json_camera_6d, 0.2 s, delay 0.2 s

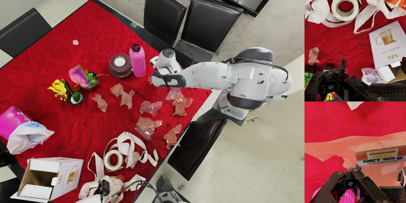R 26 -159 1078, -18 30 94, -12 94 -32, 51. L -231 353 550, -37 4 93, -58 77 -26, 87. Camera 1022, 0 -32 -95
{"right": {"position": [0.026, -0.159, 1.078], "rotation": [0.977, 0.171, 0.128, -0.123, 0.939, -0.320], "gripper": 0.051}, "left": {"position": [-0.231, 0.353, 0.550], "rotation": [0.728, 0.634, 0.262, -0.578, 0.772, -0.264], "gripper": 0.087}}

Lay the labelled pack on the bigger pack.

{"right": {"position": [0.072, -0.114, 1.040], "rotation": [0.980, 0.163, 0.114, -0.127, 0.955, -0.269], "gripper": 0.011}, "left": {"position": [-0.231, 0.353, 0.550], "rotation": [0.728, 0.634, 0.262, -0.578, 0.772, -0.264], "gripper": 0.087}}
